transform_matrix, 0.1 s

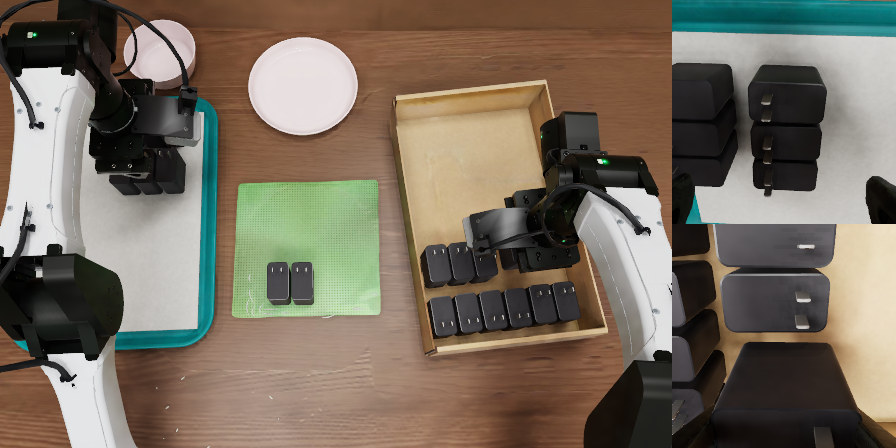R 352 -266 106, 1 -1 -100, 99 13 1, 56. L 481 277 141, 5 1 -100, -100 -4 -5, 82. Camera 149 2 877, 28 0 -96, 1 -100 1
right matrix: -0.131 0.991 0.012 0.352 0.991 0.131 -0.008 -0.266 -0.010 0.011 -1.000 0.106; gripper: 0.056
left matrix: 0.039 -0.998 0.049 0.481 -0.999 -0.038 0.011 0.277 -0.009 -0.049 -0.999 0.141; gripper: 0.082

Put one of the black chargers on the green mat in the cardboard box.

right matrix: -0.145 0.989 -0.014 0.347 0.989 0.145 -0.006 -0.256 -0.004 -0.015 -1.000 0.067; gripper: 0.040
left matrix: 0.039 -0.998 0.049 0.481 -0.999 -0.038 0.011 0.277 -0.009 -0.050 -0.999 0.141; gripper: 0.083
